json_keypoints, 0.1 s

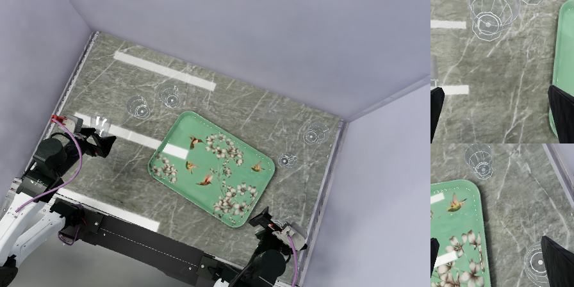R 269 -369 286, 86 -26 -44, -31 -95 -6, 86. L 324 260 205, 89 -13 -45, -2 -97 24, 86. Camera 281 -163 1121, 16 6 -99, 35 -94 0
{"right": {"points": [165.1, -338.4, 338.5, 285.3, -318.7, 289.5, 252.1, -419.6, 283.2]}, "left": {"points": [218.0, 275.8, 258.6, 323.1, 208.8, 217.6, 325.2, 312.1, 192.2]}}

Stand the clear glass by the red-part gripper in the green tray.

{"left": {"points": [258.2, 270.9, 250.7, 358.3, 203.4, 199.4, 365.3, 308.6, 184.8]}}
